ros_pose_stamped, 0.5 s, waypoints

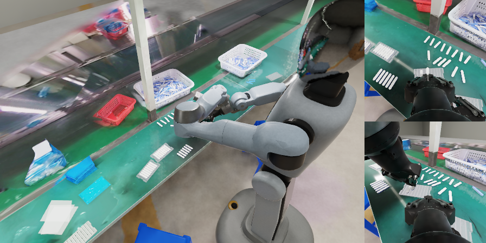R 524 -86 11, 64 50 -59, 61 -79 0, 0. L 523 -21 30, 41 19 -89, 42 -91 0, 8. Camera -13 731 1016, 43 -55 -72, -79 -61 0
right_pose: {position: {x: 0.5239, y: -0.0863, z: 0.0107}, orientation: {x: -0.842, y: -0.288, z: -0.430, w: 0.149}}
right_gripper: {position: 0.0000}
left_pose: {position: {x: 0.5232, y: -0.0205, z: 0.0300}, orientation: {x: -0.949, y: -0.209, z: -0.230, w: 0.051}}
left_gripper: {position: 0.0077}

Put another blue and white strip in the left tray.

right_pose: {position: {x: 0.5238, y: -0.0863, z: 0.0106}, orientation: {x: -0.842, y: -0.288, z: -0.431, w: 0.150}}
left_pose: {position: {x: 0.5206, y: -0.0229, z: 0.0199}, orientation: {x: -0.944, y: -0.230, z: -0.230, w: 0.055}}
left_gripper: {position: 0.0000}
